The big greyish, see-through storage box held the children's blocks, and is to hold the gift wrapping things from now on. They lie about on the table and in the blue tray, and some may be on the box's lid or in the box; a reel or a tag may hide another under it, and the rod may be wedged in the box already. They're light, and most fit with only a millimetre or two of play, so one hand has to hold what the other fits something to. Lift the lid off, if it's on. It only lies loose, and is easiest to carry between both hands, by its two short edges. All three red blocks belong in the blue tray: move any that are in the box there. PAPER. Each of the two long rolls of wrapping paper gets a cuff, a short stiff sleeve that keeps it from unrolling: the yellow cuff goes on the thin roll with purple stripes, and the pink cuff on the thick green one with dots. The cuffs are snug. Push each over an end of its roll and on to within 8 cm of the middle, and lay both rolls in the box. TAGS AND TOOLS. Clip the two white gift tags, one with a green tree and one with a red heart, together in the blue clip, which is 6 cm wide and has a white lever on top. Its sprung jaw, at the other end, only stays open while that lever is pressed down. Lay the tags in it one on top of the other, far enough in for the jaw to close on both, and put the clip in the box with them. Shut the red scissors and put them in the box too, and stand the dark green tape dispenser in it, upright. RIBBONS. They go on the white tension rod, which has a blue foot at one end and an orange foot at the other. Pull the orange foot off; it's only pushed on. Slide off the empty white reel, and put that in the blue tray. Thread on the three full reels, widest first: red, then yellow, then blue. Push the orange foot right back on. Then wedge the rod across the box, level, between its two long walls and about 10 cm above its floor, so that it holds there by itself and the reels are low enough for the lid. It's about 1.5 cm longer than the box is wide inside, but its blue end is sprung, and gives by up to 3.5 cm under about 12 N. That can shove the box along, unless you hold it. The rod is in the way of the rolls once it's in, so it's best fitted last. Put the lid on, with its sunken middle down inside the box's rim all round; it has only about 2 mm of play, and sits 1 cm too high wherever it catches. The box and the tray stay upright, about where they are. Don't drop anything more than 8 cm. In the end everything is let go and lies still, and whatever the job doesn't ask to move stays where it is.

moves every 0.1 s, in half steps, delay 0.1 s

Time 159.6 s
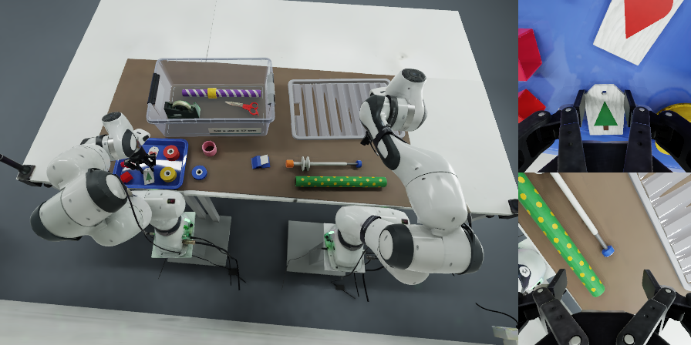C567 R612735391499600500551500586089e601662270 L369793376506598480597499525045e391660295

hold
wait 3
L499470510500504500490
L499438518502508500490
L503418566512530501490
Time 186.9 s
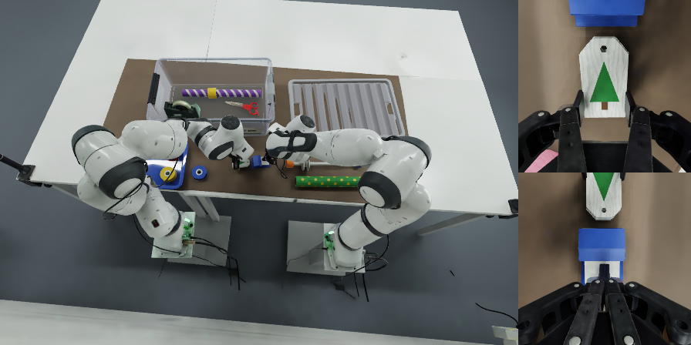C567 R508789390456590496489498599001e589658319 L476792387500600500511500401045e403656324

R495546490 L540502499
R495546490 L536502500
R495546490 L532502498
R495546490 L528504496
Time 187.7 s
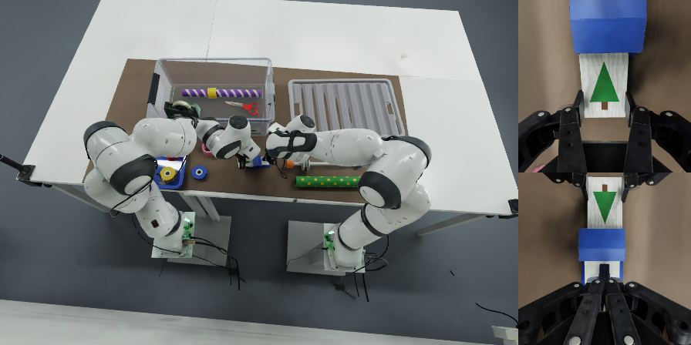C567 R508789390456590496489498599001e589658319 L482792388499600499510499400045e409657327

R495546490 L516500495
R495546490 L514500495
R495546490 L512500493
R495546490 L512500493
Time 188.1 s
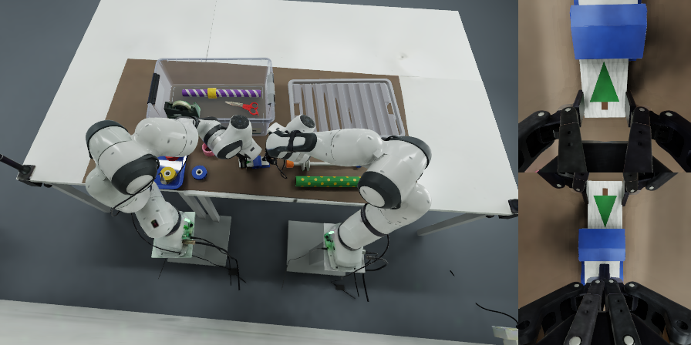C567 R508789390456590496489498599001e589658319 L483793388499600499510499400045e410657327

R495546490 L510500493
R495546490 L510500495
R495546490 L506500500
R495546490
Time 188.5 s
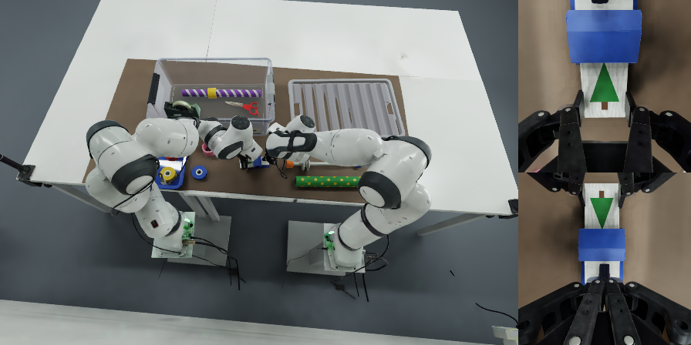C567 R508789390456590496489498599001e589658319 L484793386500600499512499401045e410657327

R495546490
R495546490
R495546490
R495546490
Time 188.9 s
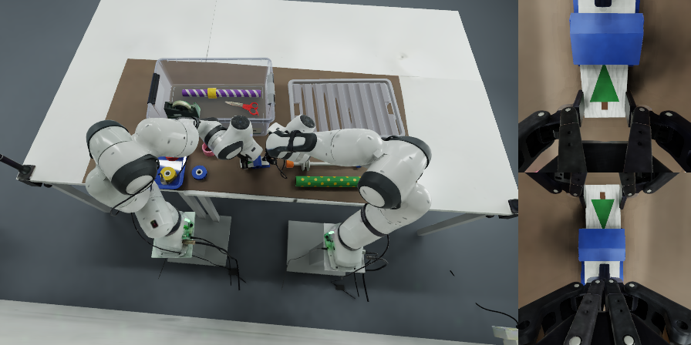C567 R508789390456590496489498599001e589658319 L484792387501600500512499401045e410657327

R495546490
R495546490
R497522492
R497498492
R500476494
R504456494496498494500
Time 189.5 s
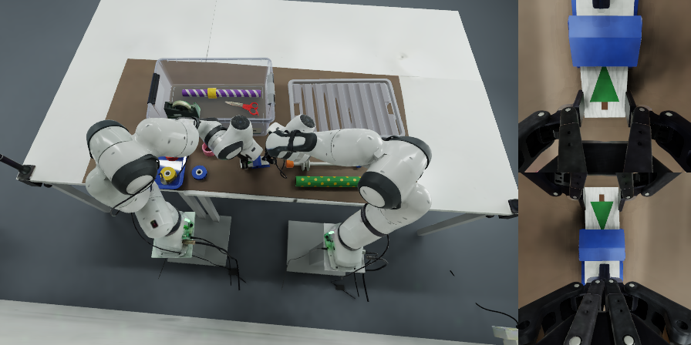C567 R507787391456590497488498599001e589658318 L484793387501600500512499401045e410657328

R510446493496500494500
R512436495496502496500
R512448497
R512464497
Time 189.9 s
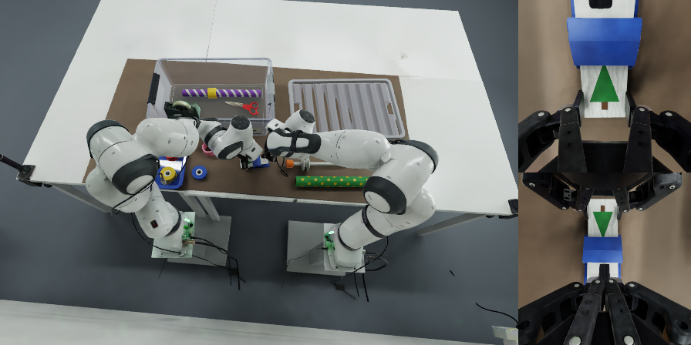C567 R507780390456590496488498599001e592657314 L484793387500600499512499401045e410657328

R512484495496500496500
R512498495496500494500
R512502495496502494500
R512502497496502494500
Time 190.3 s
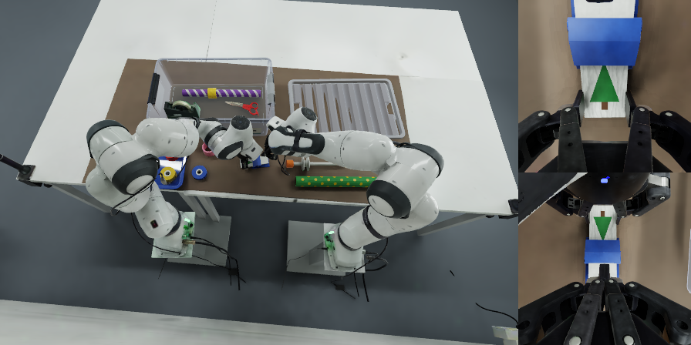C567 R507778390456590496487498599001e593656312 L484793387501600500512499401045e410657328

R510500497
R506498498
hold
R498496498
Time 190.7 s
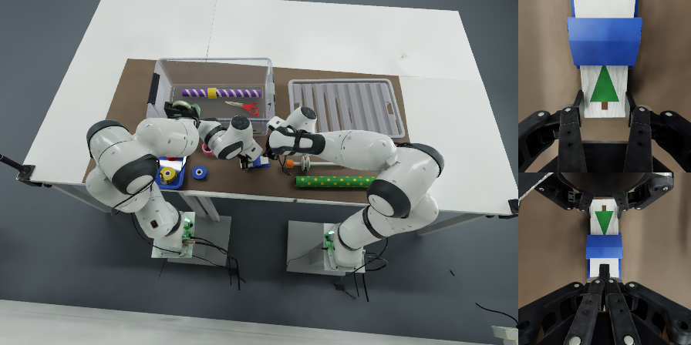C567 R509778390458591495488500599001e593656312 L484793387501600499512499401045e410657328

R498496498
R498496498
hold
hold
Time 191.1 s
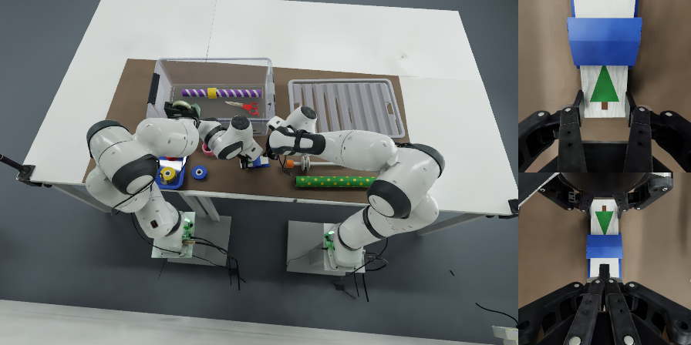C567 R508778390458591495488500599001e593656312 L484793387501600500512499401045e410657328

hold
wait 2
R518482501500502498500 L498466502
R538462501 L496432504
R582444502499510492514 L482386523
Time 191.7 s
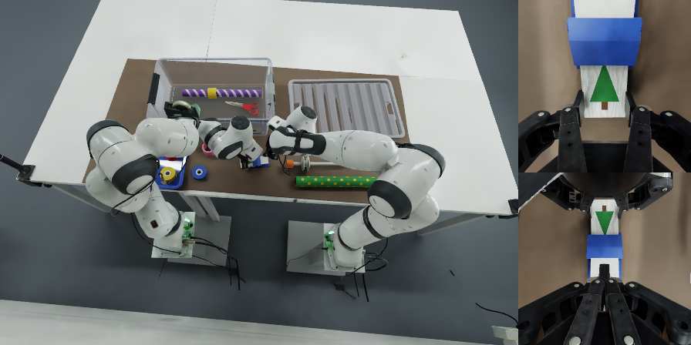C567 R509776390459591494488501599001e595656309 L485792387501600500512500401045e408657326

R620432502499516488506 L467346542
R652430500499522484511 L450324564
R666432493499524482500 L439318578
R670438490501524482510 L434322583502502506490
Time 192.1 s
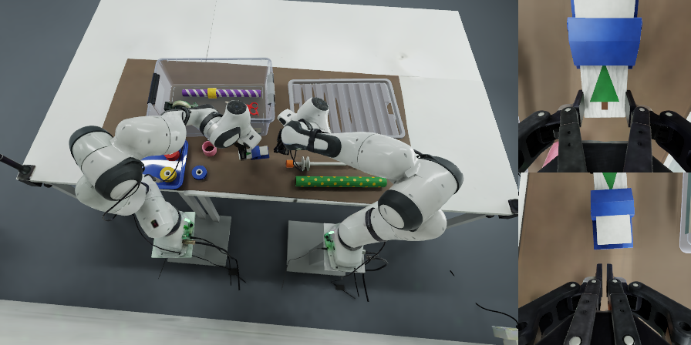C567 R527766392465594496497503600012e601655299 L481770394503600498512498401045e399656322

R666442489501524482505 L434330585503502508490
R664444491501524482510 L428350597503502508490
R662446493499524482505 L423366612505504508490
R660444495499524482510 L409408633503506510490
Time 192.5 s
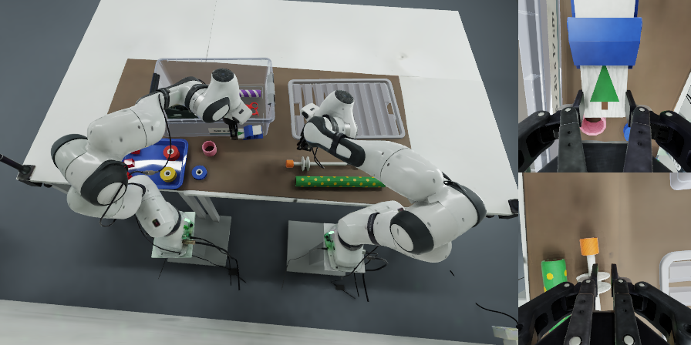C567 R552757391475597498509504599023e607657284 L473746406504600499510498401045e392657319

R656444495499524482505 L398442647503510510490
R654444497501524482510 L395482658501510512490
R652442500501522482506 L395512666501510514490
R650440502501522482510 L407556657499508514490
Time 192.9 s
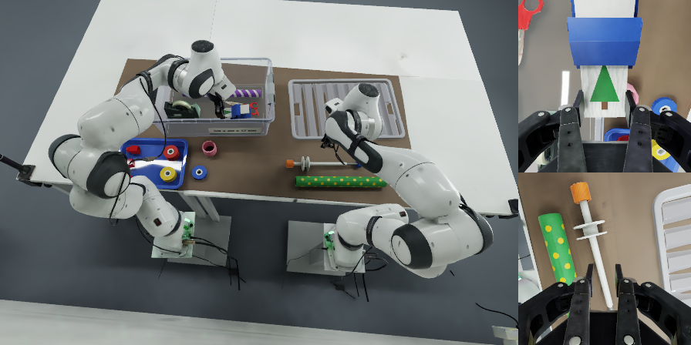C567 R577749391486599500522503597032e608660274 L458739426506600500505500400045e394657323

R650438502499522484506 L418588648499506514490
R643440504499522484510 L435620631499504510490
R637442505499520484505 L448640618499500508490
R611452506499516486507 L453648607498500506490
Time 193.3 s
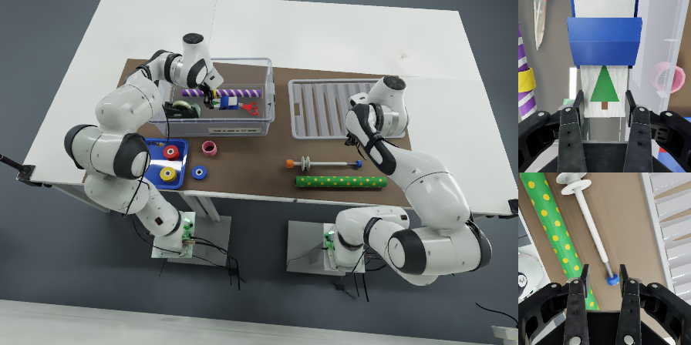C567 R601740390495600500534501594043e606662270 L445753445502600501501500400045e403658334

R589462506499512490500 L453648601498498506490
R551476507500508494500 L460632587
R524488506 L467618574
R507496508 L482594555
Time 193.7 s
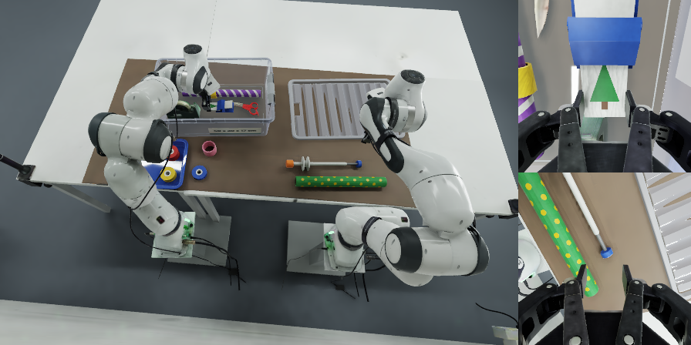C567 R611735390499600500540500592045e604662269 L438775456501600500502500400045e413662346

R501500508 L491576541
R501500508 L500560528
R501500508 L503552520
R501500508 L505550516
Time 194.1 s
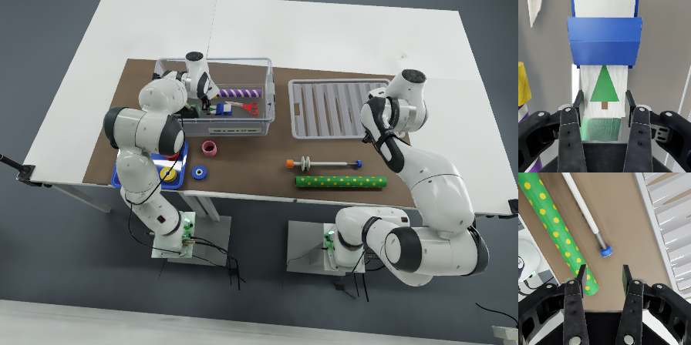C567 R612735390500600500541500591045e604662269 L437785459500600500502500400045e418666353

R500500506 L505552514
R500502506 L503540512
R500502506 L503528510
R500502504 L501518508
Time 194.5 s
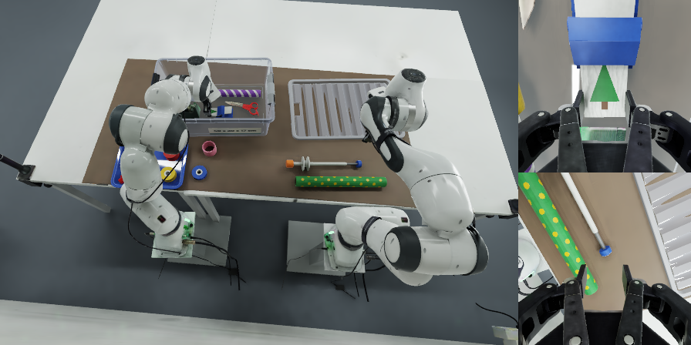C567 R612735391500600500541500591045e604662270 L437790460499600500502500400045e420668355

L503510508
L503506508
L501504508
L503502508
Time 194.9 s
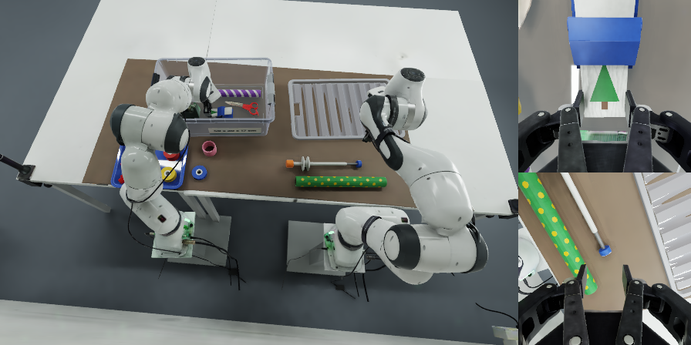C567 R612735391500600500540500592045e604662271 L437791460500600500502500400045e420668356

L502502506
L502502504498500500522
L500500500498500500522
L498500498498500500522
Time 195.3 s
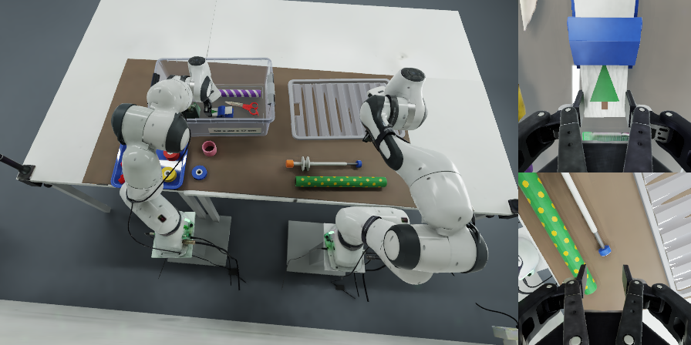C567 R612735391500600500540500592045e604662271 L438791461500600500502500400049e421669357

L498500496498500500518
L498500494498500500506
L500500494
L500500494
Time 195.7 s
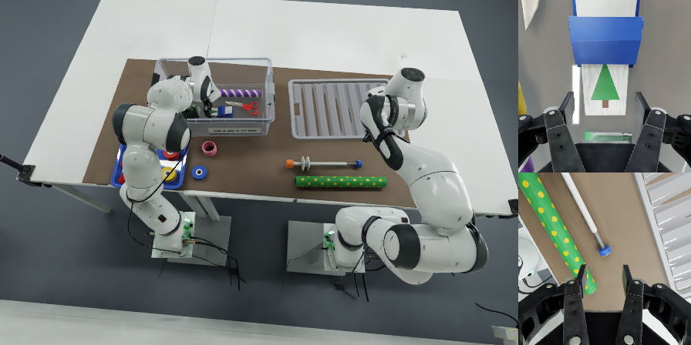C567 R612735391500600500540500592045e604662271 L437791461500600500502500400067e421669357

hold
hold
hold
hold
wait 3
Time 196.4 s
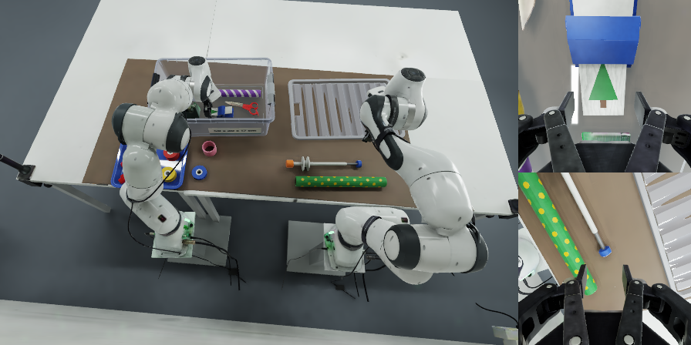C567 R612735391500600500540500592045e604662271 L437792461500600499502499400067e421669357

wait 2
R503528482497492508507 L502468496
R506554464493486517507 L501436492502502502500
R510598437488476529517 L506390476505508510500
R512628417485470537511 L507352455509512517500
R510646405483466543521 L508330435512512523500
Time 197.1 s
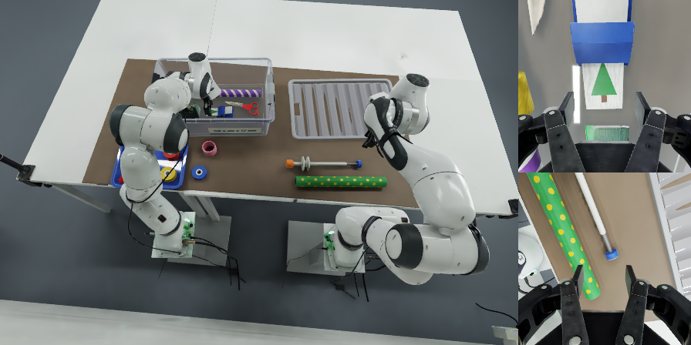C567 R614745385489599494530509595062e606662270 L439782460497600500498500400067e418666352

R503654400483466545511 L511322423514512525500
R495650404485466543520 L508330409516514527506
R490648412485468541510 L507344399516514529506
R482626437486476529510 L512368379516516531508
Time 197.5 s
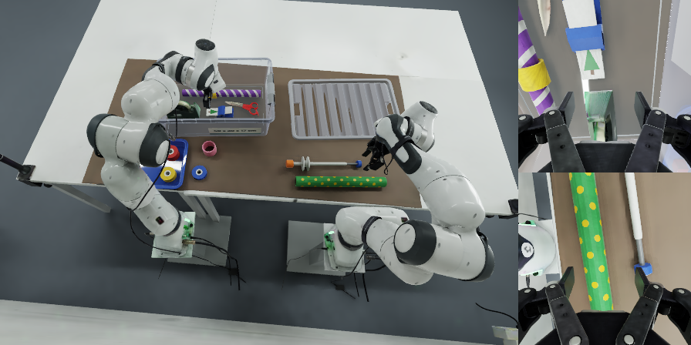C567 R616766369469593483509521597083e610662270 L442755450484599506488504401073e409659338

R475608458489484519500 L517388365518518533500
R479570481490490507500 L520424346518518533500
R483542493492494503500 L519450336518516533500
R490520501494496500500 L518476328518516533500
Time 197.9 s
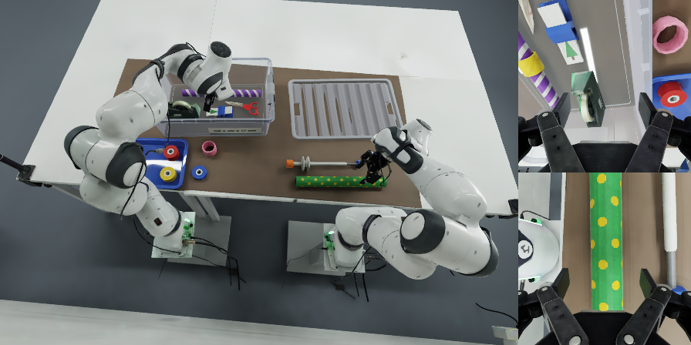C567 R614778363462590478501524597084e613661274 L447739429469594513477506403075e398657325

R494512502 L514492329518516531500
R496510504 L515512335518518533506
R496510504 L513524341520518535506
R496510502 L508568377521520541509
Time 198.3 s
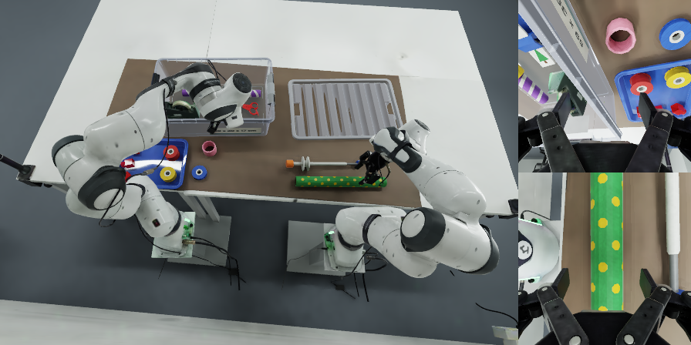C567 R613779364462590478500524597084e613660275 L453739402456588520467504406081e392657316

R498508502 L504606414523522545500
R502504502 L494642474521520543505
R504500502 L491664519517518539500
R504498504 L492670553514514533500
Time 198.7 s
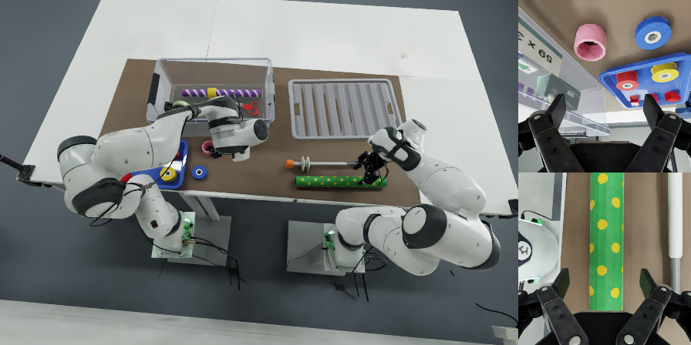C567 R613780364462589476500526597084e614660277 L453755390441575531455502410086e398657316

R502496502 L492668565512512531500
L484638563509508521500
L478608558509506513500
L483562545508504503500
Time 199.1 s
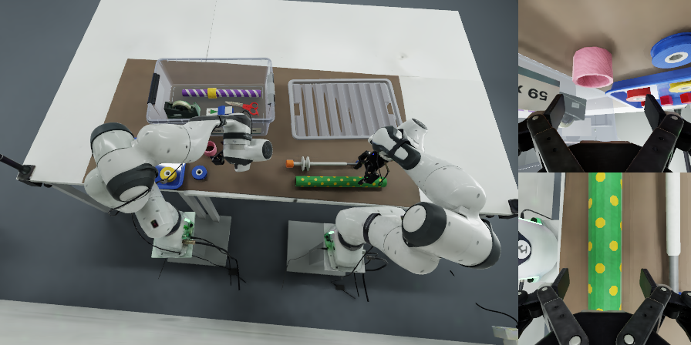C567 R613780364462590476500526597084e614660278 L450778396432565534452496413086e412657325

L492524533510504499500
L502502524510504495500
L507496520512506495500
L507496518512506495500
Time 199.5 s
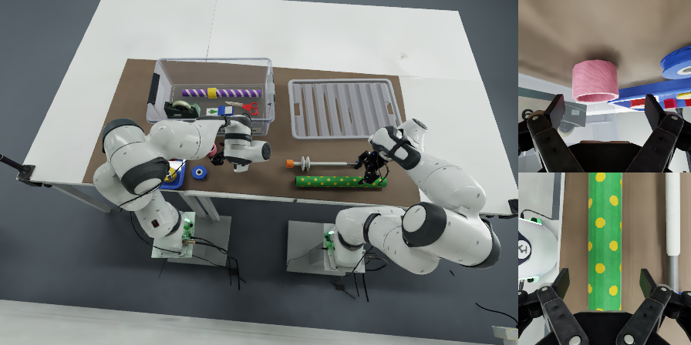C567 R613780364462590476500526597084e614660278 L448781398431564534452495412086e417659329

L505496518510504495500
L503498512508504495500
L500500506506502496500
hold
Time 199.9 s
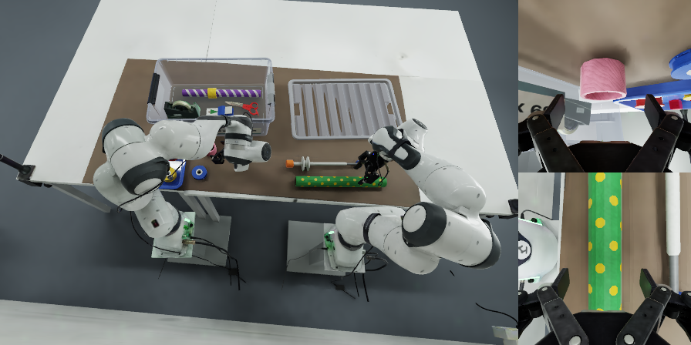C567 R613780364462590476500526597084e614660278 L449781401433564538450499413086e417658329

L494500498
L494498496
L496498496
hold
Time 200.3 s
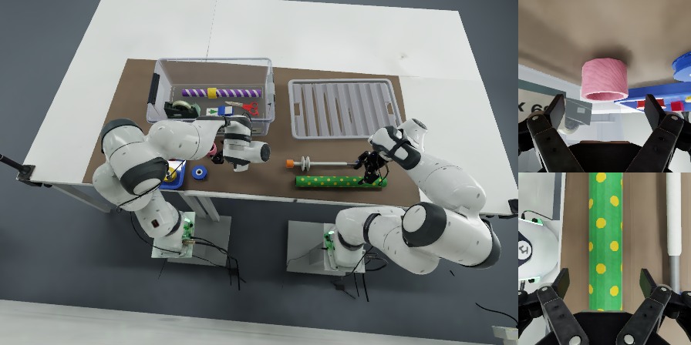C567 R613780364462589476500526597084e614660278 L449781400434564538450500413086e416658328

hold
hold
hold
hold
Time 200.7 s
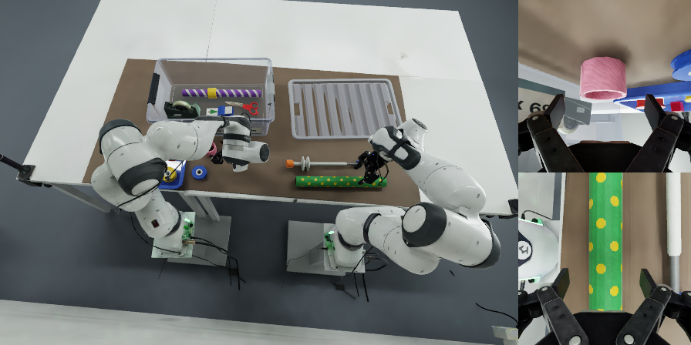C567 R613780364462589476500526597084e614660278 L449781400434565538450500413086e415658328

hold
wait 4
R494518494 L487516509
R487532491 L471532518
R483548489 L456546527
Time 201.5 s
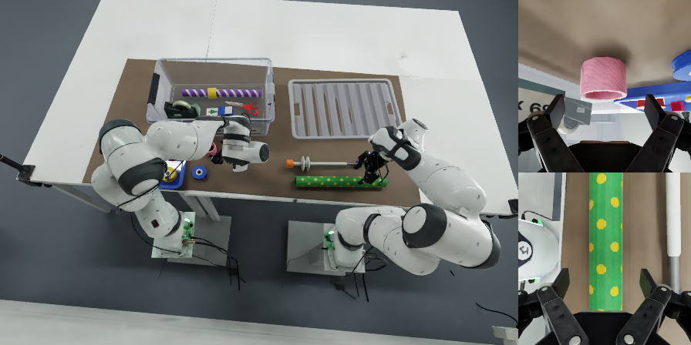C567 R612780363462589476500526597084e614660277 L448782401434564539450501414086e415658328

R479558489 L448556532
R479562491 L448558532
R481560491 L450558531
R490546497 L467544522
